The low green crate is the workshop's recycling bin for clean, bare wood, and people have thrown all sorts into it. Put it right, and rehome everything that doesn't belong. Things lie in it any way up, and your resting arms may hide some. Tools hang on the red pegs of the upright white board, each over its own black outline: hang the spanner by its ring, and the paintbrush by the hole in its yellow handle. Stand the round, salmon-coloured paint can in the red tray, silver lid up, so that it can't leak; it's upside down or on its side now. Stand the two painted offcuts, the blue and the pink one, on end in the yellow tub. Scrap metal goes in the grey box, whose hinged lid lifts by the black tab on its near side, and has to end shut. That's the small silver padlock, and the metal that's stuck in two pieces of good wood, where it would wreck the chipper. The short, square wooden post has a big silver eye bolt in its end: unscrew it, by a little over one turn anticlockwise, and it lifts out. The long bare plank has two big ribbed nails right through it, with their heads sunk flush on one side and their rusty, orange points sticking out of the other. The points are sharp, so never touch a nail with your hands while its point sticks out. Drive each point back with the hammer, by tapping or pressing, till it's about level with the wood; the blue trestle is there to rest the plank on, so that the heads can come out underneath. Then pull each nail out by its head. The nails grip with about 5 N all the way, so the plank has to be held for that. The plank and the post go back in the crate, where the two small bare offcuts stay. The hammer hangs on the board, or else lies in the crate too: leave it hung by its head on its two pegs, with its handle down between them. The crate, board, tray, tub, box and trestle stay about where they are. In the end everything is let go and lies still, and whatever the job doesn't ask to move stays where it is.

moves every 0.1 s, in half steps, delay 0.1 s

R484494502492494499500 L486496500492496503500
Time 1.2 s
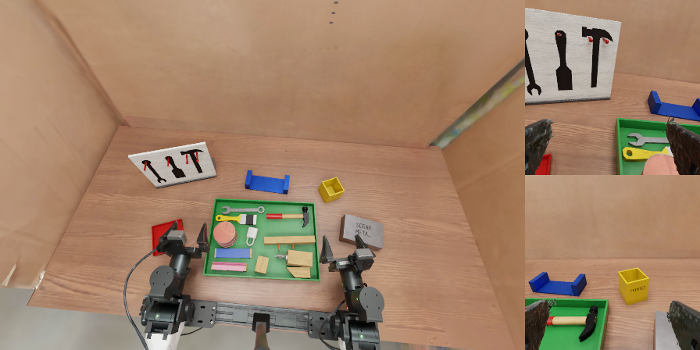C561 R559675289493503600600506507097 L441678300505512599599489497097

R468488506484486498500 L472494499485492508500
R447474510475478497500 L452480499477486511500
R437454515477474494500 L446458500477486515500
R428450520475470493500 L440452501475486515500
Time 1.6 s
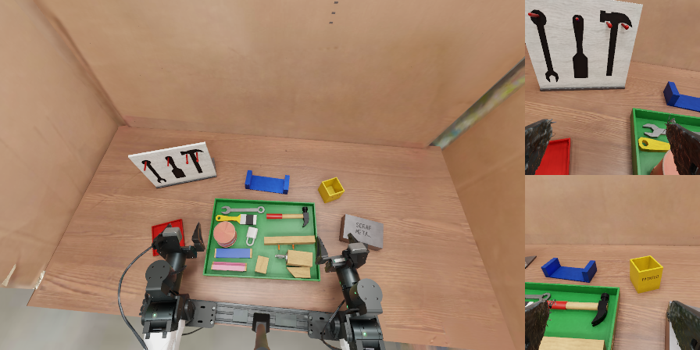C561 R552676290483517597598507516097 L434680300495525597599491508097

R428456524475472491500 L437454499475488513500
R423460529477472489500 L434454499475488509500
R421464529480472486500 L432452500474490505500
R446468524489480489500 L456458503484498504500
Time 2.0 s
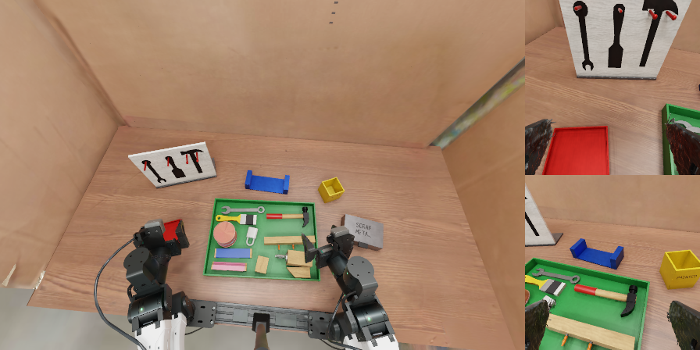C561 R539673293467537587594508532097 L420676299480543588597497523097

R444474522491482489500 L458460503488500503500
R434478523489480487500 L453464497486498500500
R434478523489480489500 L454464499488496499500
R436484523491482487500 L462464502494500501500
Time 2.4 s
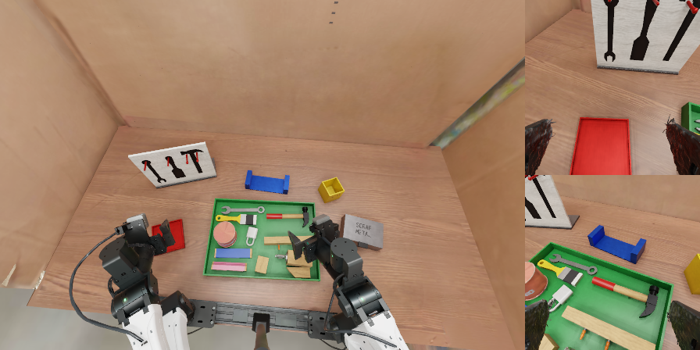C561 R529673296459549577590507543097 L411673297475555580595498531097

R428488520491480487500 L468466504496500502500
R428484522491480489500 L470468503498500502500
R426492520491480487500 L482472504
R421496517492478487500 L492476505502504504500
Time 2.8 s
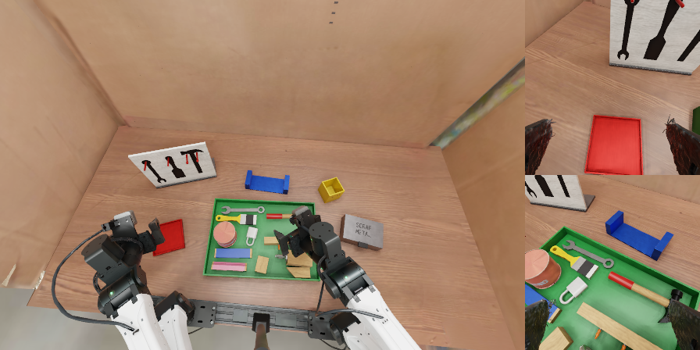C561 R518675298455561565585507552097 L404671297472559576594499535097

R417500515492478487500 L501478506502506504500
R417506511492478485500 L501478508504506504500
R417508509492478485500 L501478508504504504500
R414512508492478485500 L501478506504504504500
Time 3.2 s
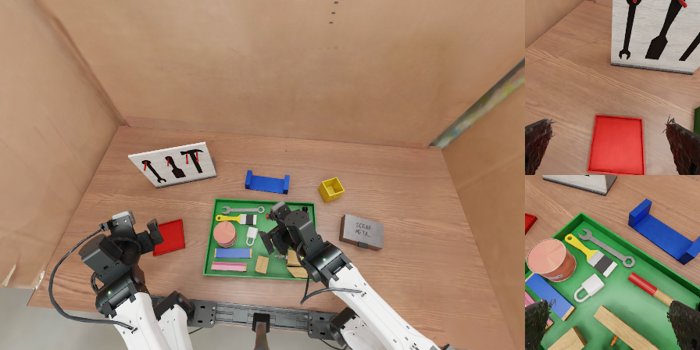C561 R505679299453570553578506562097 L404671296472559576594499535097

R441502509499486492500 L501478506504504504500
R442504504499486492500 L501478506504504504500
R434510499499484490500 L501478506504504504500
R417520497496480486500 L501478506504504504500
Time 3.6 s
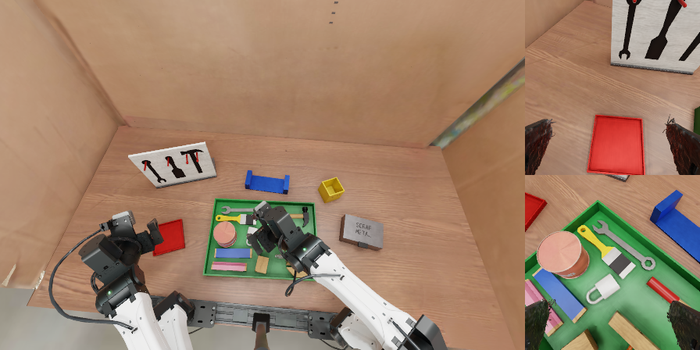C561 R495683299453576544572505569097 L404671297472559576594499535097

R441514498499486490500 L501482506
R443516498499486490500 L500490504
R437516495499484488500
R422528491496480486500
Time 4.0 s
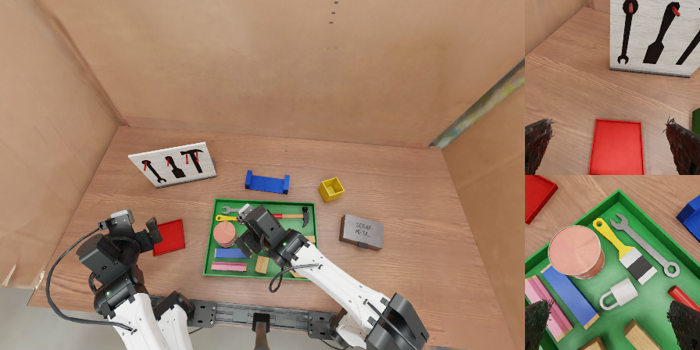C561 R485688297455582536566504575097 L404669297473557577594500533097

R445520494499486490500
R452518501504490496500
R452512505506492497500
R446516504504490498500
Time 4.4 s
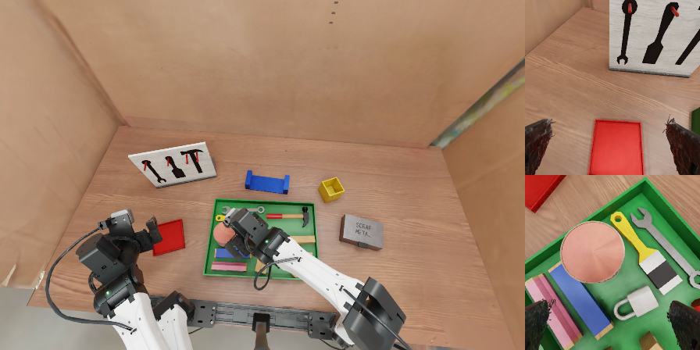C561 R478694294457586529561503579097 L404669297473557577594500533097

R450514506504490498500
R459506509506492499500
R463504510506494501500
R467504510506496503500
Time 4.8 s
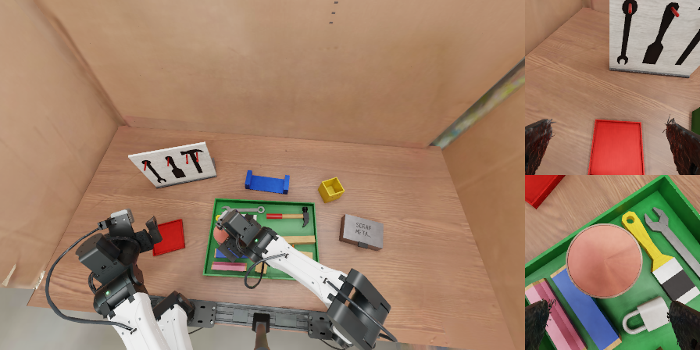C561 R473699294459587526558503581097 L404668297473557577594500533097

R471504509506496501500
R473506509506496501500
R473506509506496501500
R475500509506496501500
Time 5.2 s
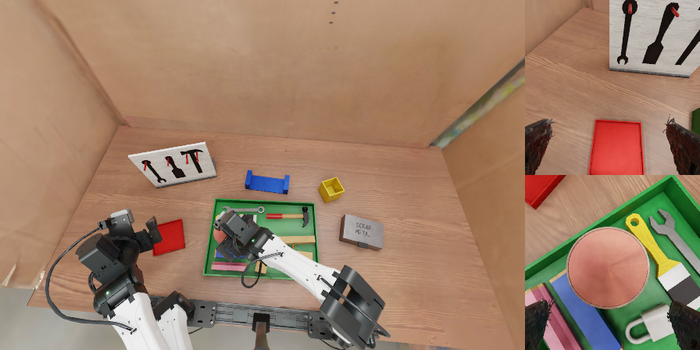C561 R471701294458587526558503582097 L404668297473557577594500533097

R483494506 L500502500
R487488506504498502500 L502504500
R487488508 L502504500
R487488508506498501500 L502506500
R487488508506498501500 L502506500
R487488508506498501500 L502506500
R487488508 L502506500
R487488508504498502500 L502506500
R487490506 L502506500
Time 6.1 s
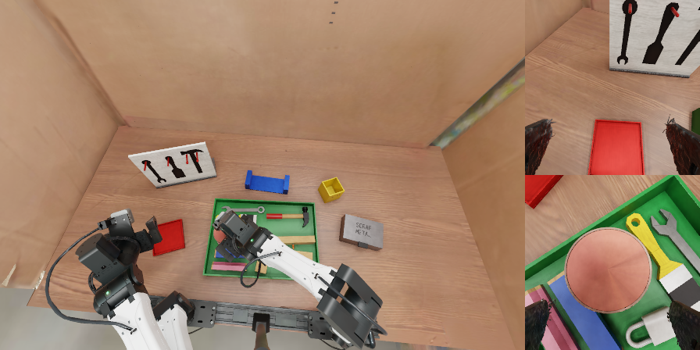C561 R471701295458587527557502582097 L404668297473557577594500533097

R490496501 L500506500
R494500499 L500506498
R494502499 L500508498
R494502501 L500508498
R494502501 L500508498
R494500501 L502508498
R494502501 L502508500
R496502500 L502508498
R496502500 L500508498
R496502498 L500508498
R496502500 L502508498
R496502500 L502508500
R496502500 L502508500
R496502500 L500508498
R496502500 L500508498
R496502498 L500508498
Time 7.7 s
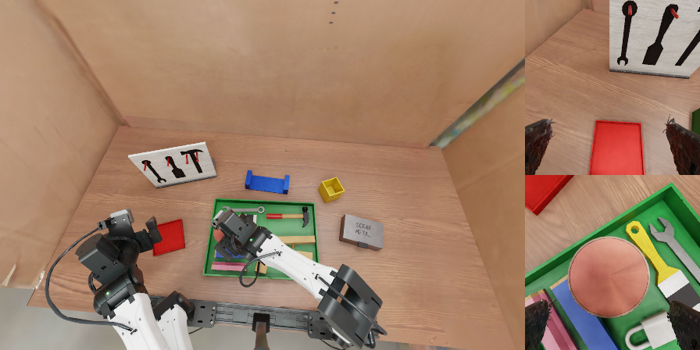C561 R469700295457586527557502582097 L404668297473557578594500533097

R498502498 L500508498
L500508498
L502508500
L502508500
R492516503 L502508498
R487530508502500502500 L500508498
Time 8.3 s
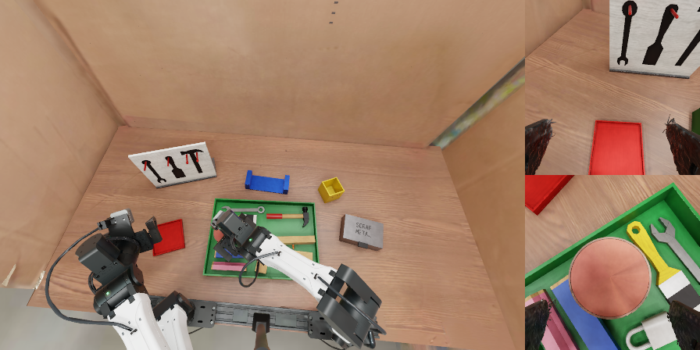C561 R469700295458586527557502582097 L404668297473557578594500533097

R481542512 L500508498
R483544510 L500508498
R491540505 L502508500
R491532505 L502508500
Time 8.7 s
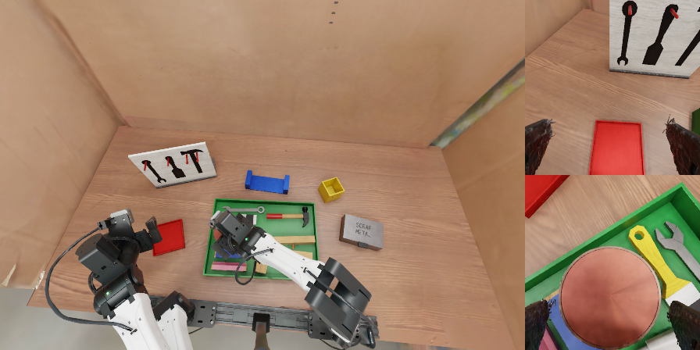C561 R466706297457586528556501583097 L404668297473557578594500533097

R491522507 L500508498
R491518507 L500508498
R491516507 L502508498
R491512507 L502508500
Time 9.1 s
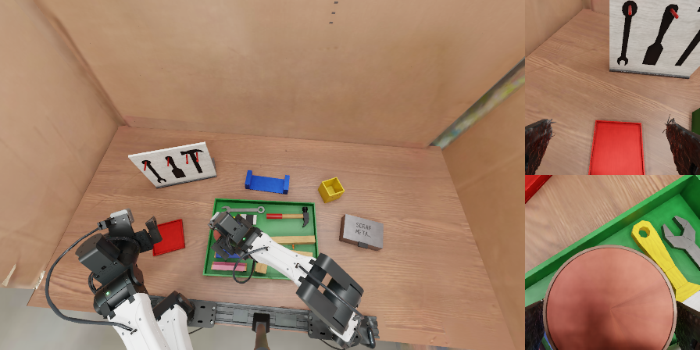C561 R465711298458587527556501583097 L404668297473557578594500533097

R491510507 L500508498
R491512505500500500500 L500508498
R492510505 L500508498
R494506503 L502508500
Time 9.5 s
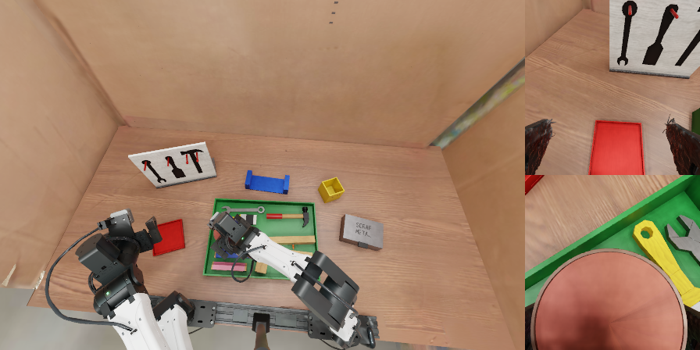C561 R464713298458587527556501583097 L404668297473557578594500533097

R496502502 L502508500
R496498502 L500508498
R496500502 L500508498
L500508498
L502508500
L502508500
L500508498
L500508498
L500508498
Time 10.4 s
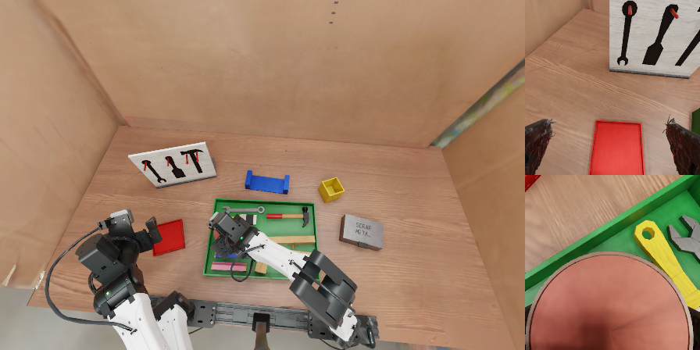C561 R464714299458587527556501583097 L404668297473557578594500533097

L502508500
L502508500
L500508498
L500508498
L500508498
L502508498
L502508498
L502508500
L500508498
L500508498
L500508498
L502508500
L502508500
L502508498
L500508498
R502496500 L500508498
R500494500 L500508498
R500494500500500500460 L500508498
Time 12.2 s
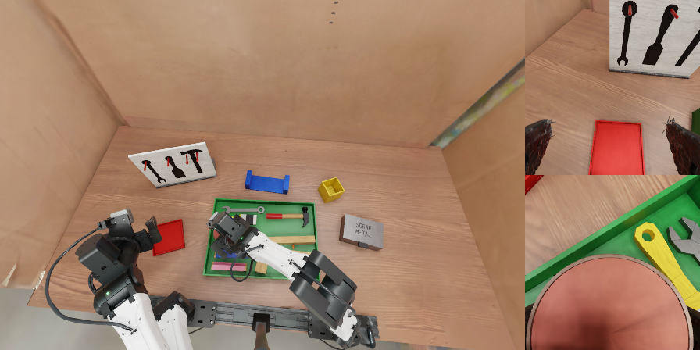C561 R463714299458587527556501583097 L404668297473557578594500533097

R500494500500500500460 L502508500
R500494500500500500460 L502508500
R500494500500500500460 L500508498
R500494500500500500460 L500508498
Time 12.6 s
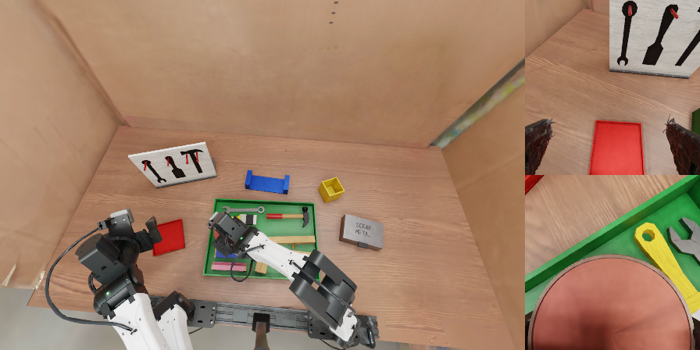C561 R463714299458587527556501583078 L404668297473557578594500533097

R500494500 L500508500
R500494500 L502508500
R500494500 L500508498
R500494500 L500508498
R500494500 L500508498
R500494500 L502508500
R500494500 L502508500
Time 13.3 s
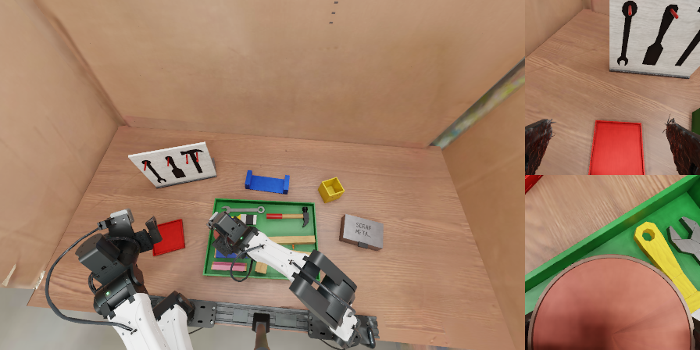C561 R463714299458587527556501583078 L404668297473557578594500533097

R500494500 L502508500
R500494502 L500508498
R500494500 L500508498
R500494502 L500508498
R500494502 L500508498
R500494502 L500508498
R498494500 L502508500
R498494500 L502508500
R500494502 L502508498
R498494502 L500508498
R498494502 L500508498
R498494502 L500508498
R498494502 L502508500
R498494502 L502508500
R498496502 L500508498
R498496502 L500508498
R498496502 L500508500
R498496502 L502508500
R496466502502500504490 L500508498
R494436505503500506490 L500508498
R493434507505500508490 L500508498
R489408513507502511490 L502508500
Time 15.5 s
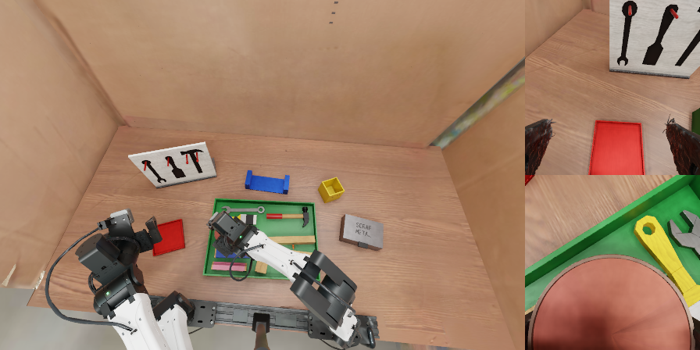C561 R465713298461588525556501583078 L404668297473557578594500533097

R492388515506502513490 L502508500
R492402515506504513490 L502508498
R486406522505506524490 L517508508500510500500
R486418522499510528490 L534508518502522500500
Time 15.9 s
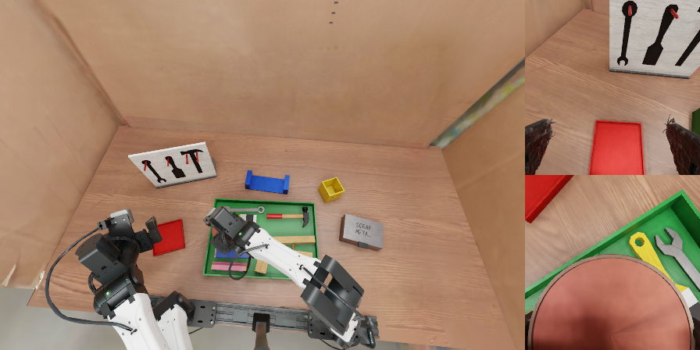C561 R464702299459587526556501583078 L404668297473557578594500533097

R487436524492516537490 L553508526504536500500
R485444530489520545490 L567512527504546500500
R487450532484522552490 L575514526504550502500
R498464518477522549490 L581516523506554501500
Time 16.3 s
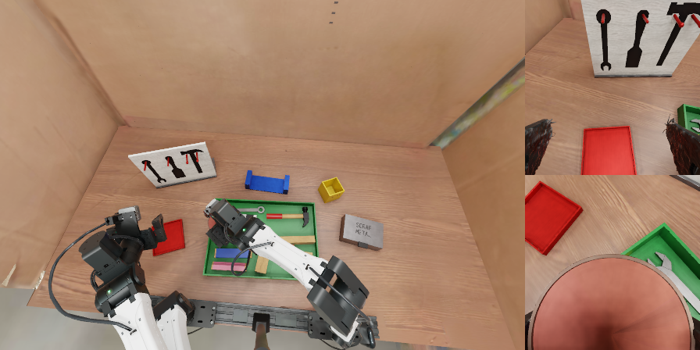C561 R460695304447580530561511578078 L411667301484554583598501518097

R505472511471520547490 L585516519506554501500
R505470509471518549490 L586516517506554499500
R507462509472514551490 L588514512508554499500
R509456507470512552490 L587512506508554499500
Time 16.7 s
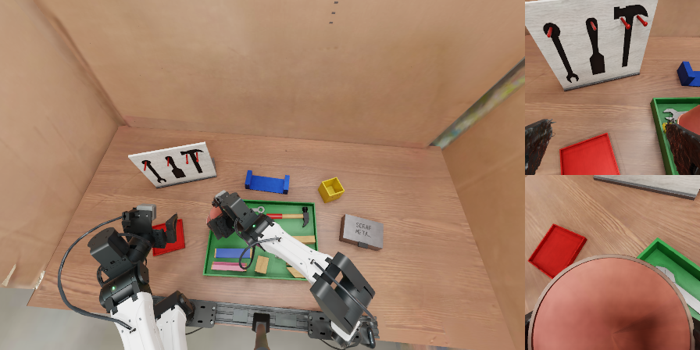C561 R459692309434568530565532569078 L422666304505550587600503492097

R515452504470510552490 L589510500510554499500
R516450502470508554490 L588508498512556501500
R522446498470504554490 L588508492512556499500
R525446493468502552490 L585508489512554499500
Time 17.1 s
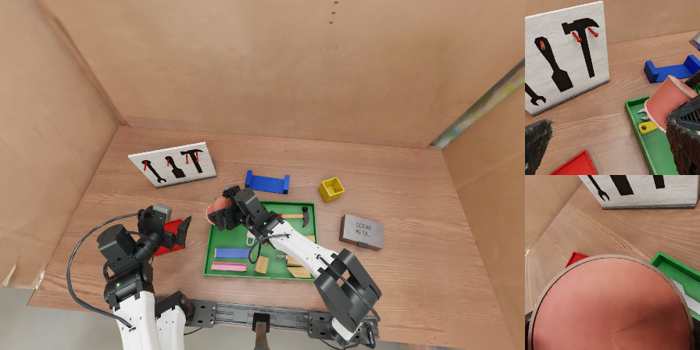C561 R460687313420553530559555560078 L434666305527544585594506467097

R533444486468498552490 L585506485514554498500
R536442484468494552490 L584504481514554498500
R544442477465490550490 L584504475516554496500
R549442470465486550490 L581502471516554496500
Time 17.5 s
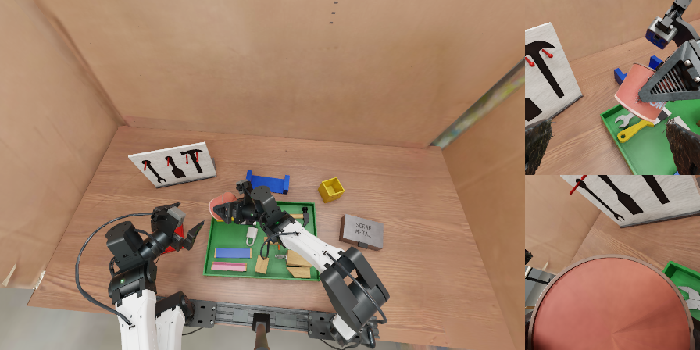C561 R464681316410534528543574551078 L446664303548538579582511445097

R558444459465482548490 L579500465517552494500
R565444451465478546490 L576498463517552494500
R570452440466474540490 L572500462517550494500
R567460436467470532490 L562500463515544494500
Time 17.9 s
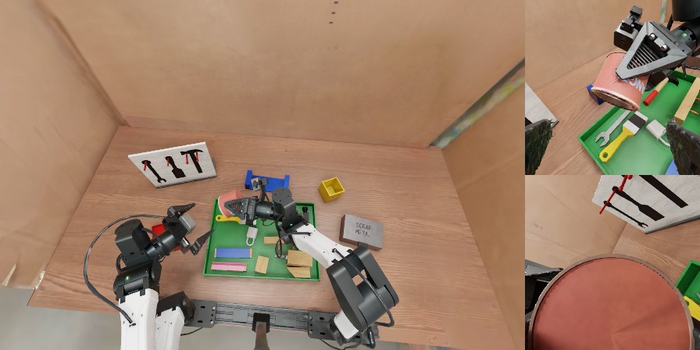C561 R473673314403512522521588543078 L457663299567530568566517427097

R558470439470472523490 L551502468511536493500
R548478442476474517490 L548508479508528495500
R543484449479478512490 L545514487506522495500
R539488455483482510490 L539520490500518496500
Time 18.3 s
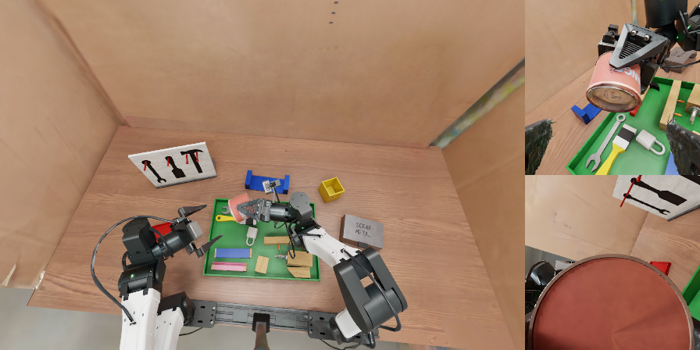C561 R481668309401501512505594534078 L464661296578523558553526419097

R530490464487488508490 L525522491491510495500
R521494472490492503490 L521522494489506495500
R516494478494494503490 L520522498489504495500
R514492484 L520524500487502495500
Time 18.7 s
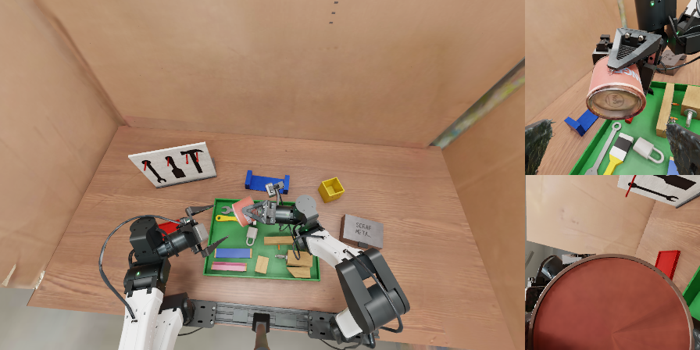C561 R484667305400498507500596528078 L468661295582521553547528416097

R515494486 L518526500485500496500
R515496486 L512526501485498496500
R511500489500498500490 L506524499486496498500
R507506489498498498490 L502524500488496497500
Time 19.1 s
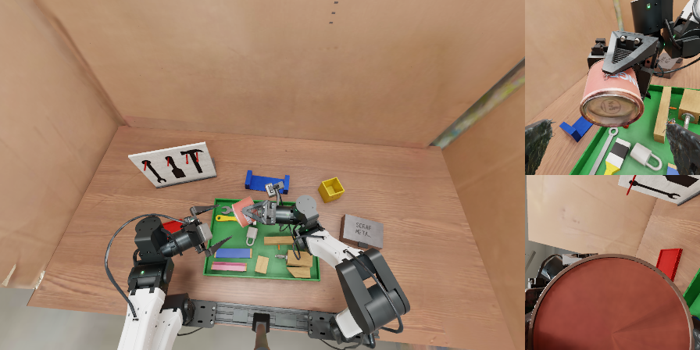C561 R484667305400498506499596527078 L471661295583520552546527415097

R509504489 L502522500490498499500
R509502491 L502522498490498499500
R509498491 L502520498490500499500
R509498491 L502520498490500499500
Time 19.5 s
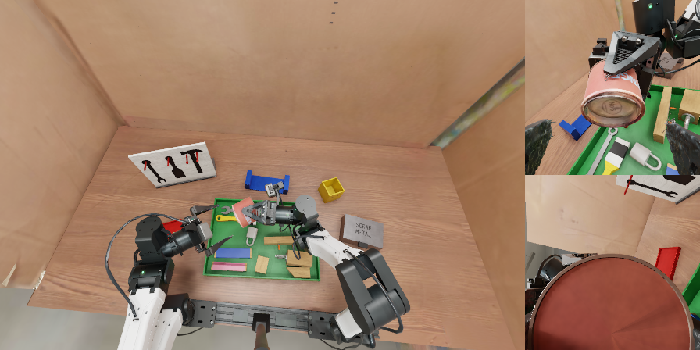C561 R484668305400499506500597525078 L471661295583520552547526416097

R509498491 L504520498490500499500
R509498489 L504518498492500499500
R509498489 L504518496492500499500
R509498489 L502518496492500499500
R509498491 L502518496492500499500
R509498491 L504518496492500499500
R509498489 L504518496492500499500
R509498489 L502518496492500499500
R509498489 L502518496492500499500
R509498491 L504518496492500499500
R509498489 L502518496492500499500
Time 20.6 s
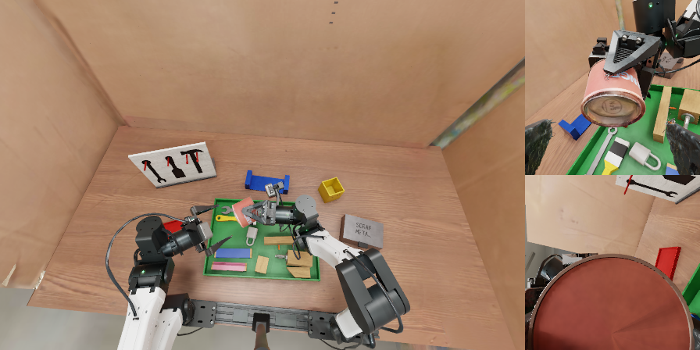C561 R484668305400499506500597525078 L471661295583521552547525415097

R507498493 L502518496492500499500
R508498495 L504518496492500499500
R508498495 L504518496492500499500
R508498495 L504518496492500499500
R506498495 L502518496492500499500
R508498495 L502518496492500499500
R508498495 L502516498492500499500
R508498495 L502516498492500499500
R506498495 L502516498492500499500
R508498495 L502516498492500499500
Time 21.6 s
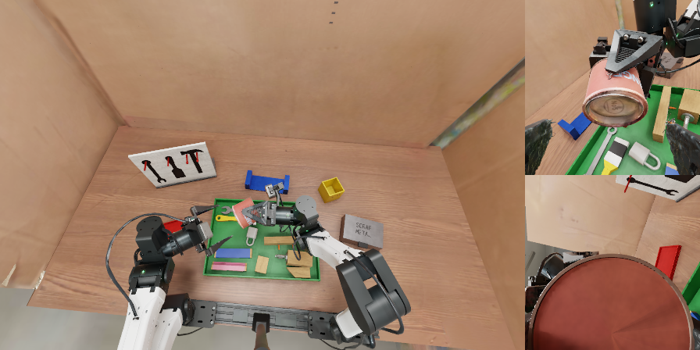C561 R484668304400499506500597525078 L471662295583521552547525415097

R506498497 L502516498492500499500
R506498497 L502514496494500499500
R504498498 L502512496
R504498498 L502510496
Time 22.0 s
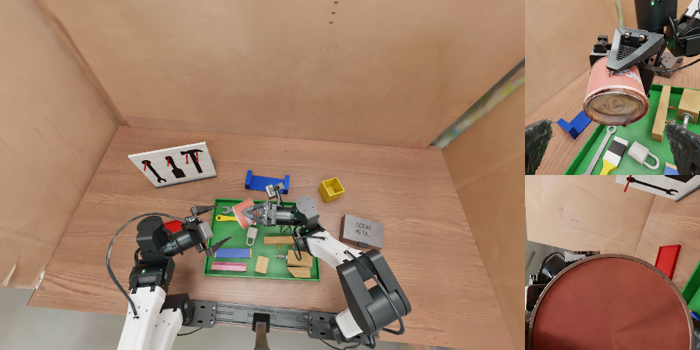C561 R484668304400499506500597525078 L471662295583521552547524415097

R504498498 L502508498
R504498498 L502508498
R504498498 L515516506498498500500
R504496498 L528522517
R504496498 L539532524498498498500
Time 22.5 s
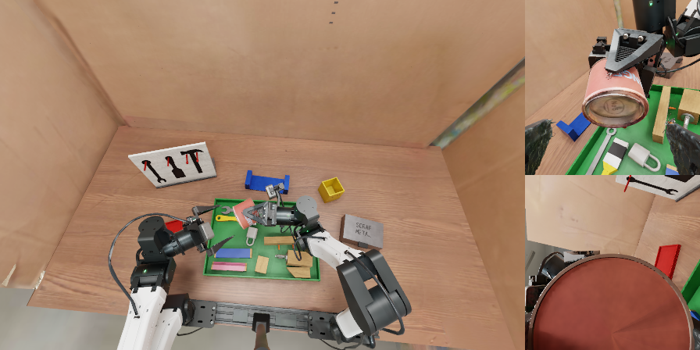C561 R484668304400499505500597525078 L473662296584520551546526415097

L537538528494496499500
L527538523490494499500
L523530522490492499500
L520524520492492499500
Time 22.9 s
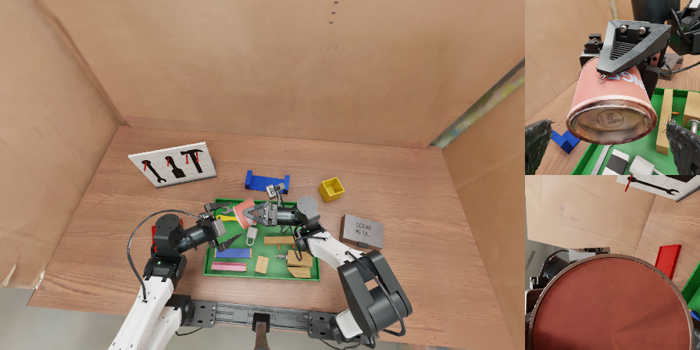C561 R485668304400499505500597526078 L479667299585519549544527414097

L520518516494494499500
L514518515494494501500
L507516511494494501500
L509512509496496500500
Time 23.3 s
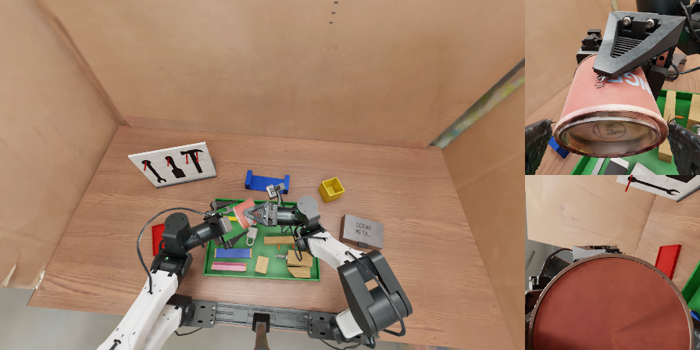C561 R485668304400499505500597526078 L483668302585519550545525414097

L511508507
L515508506
L509506507
L503508506496498498500
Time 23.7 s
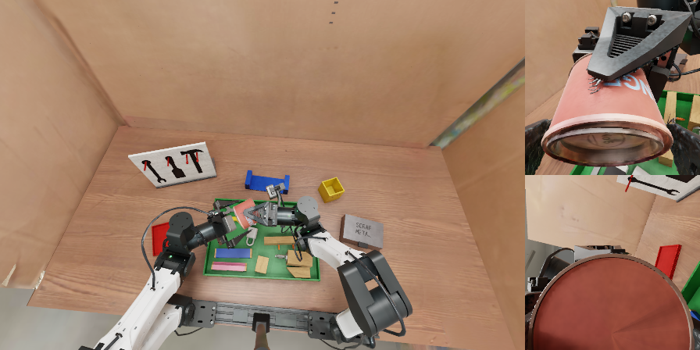C561 R485668304400499505500597526078 L485669302585520549545525414097

L498506504
L498506500
L498504500
L498504500
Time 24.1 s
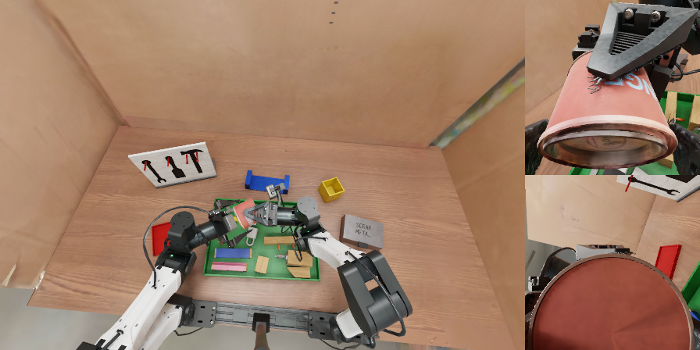C561 R485668304400498505500597526078 L485670303585520550545524414097

L498504500
L498504500
L498504500
L498506500
L498504500
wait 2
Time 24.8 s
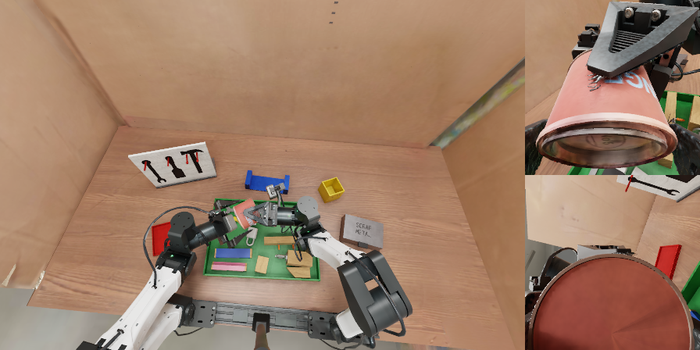C561 R485668304400498505500597526078 L485670303585520550545523414097

hold
L500498498502498502500
L500496500502496504500
L500492500504496504500
L500486500508496503500
L502488500506498501500
L502492500
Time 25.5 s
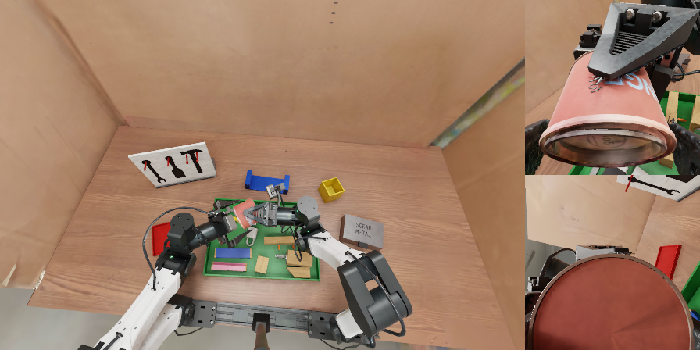C561 R485668304400498505500597526078 L485669303584520551546524415097

L502494500
L502494500
L502494500
L502494500
L502494500
L500494502
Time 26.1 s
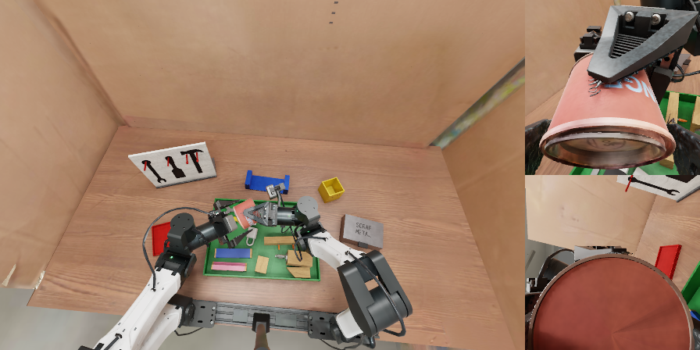C561 R485668304400498505500597526078 L485669302584520551546524415097

L500496502
L500496502
L500496502
L500496500
L500496500
L500496500
L500496502
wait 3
L500496502
L500496502
L500496502
L500496502
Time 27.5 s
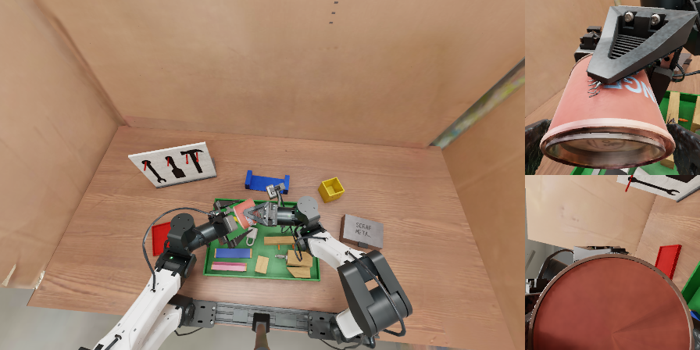C561 R485668304400498505500597526078 L485669302583520552547525415097

L500496502
L500496502
L500496502
L500496502
L500496500
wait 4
L500498500500500500460
L500498500500500500460
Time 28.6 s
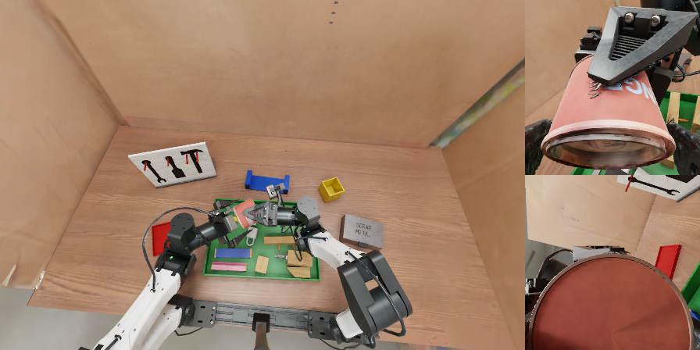C561 R485668304400498505500597526078 L485669303583520552547525415087

L502498500502500500460
L500498500502500500460
L500498500502500500460
hold
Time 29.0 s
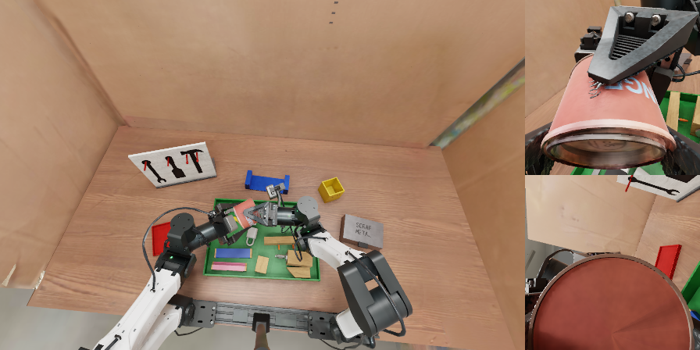C561 R485668304400498505500597526078 L485669303583520552547525415078

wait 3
R500500500500500500520
R500500500500500500520
R500500500500500500517
R498508502
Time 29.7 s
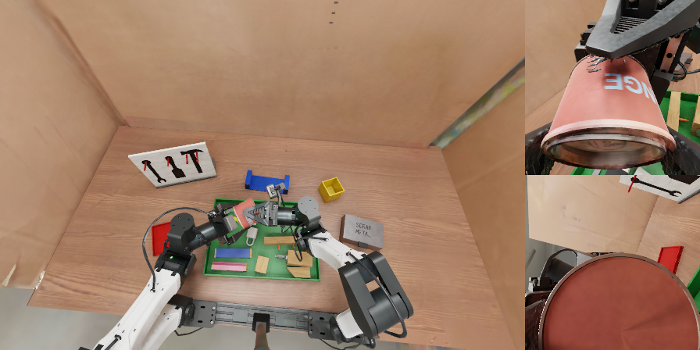C561 R485666304400498505499596527096 L485669303583520552547525415078

R498512502
R498510502
R524516497492498499500
R547520491490496497500
R571522488490496497500
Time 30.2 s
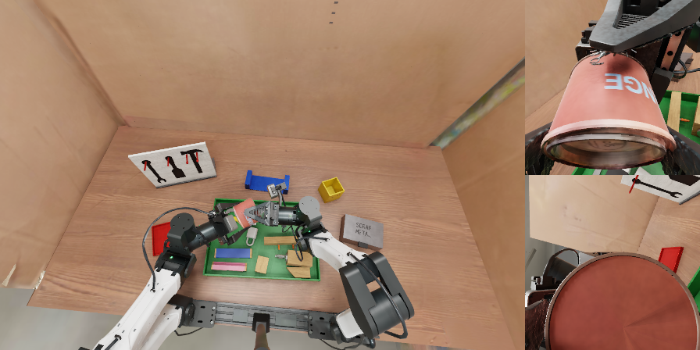C561 R487666304400498506499596528096 L485669303583520552547526416078

R579516483490494497500
R559514483492494499500
R547514485492494499500
R543516485492494499500
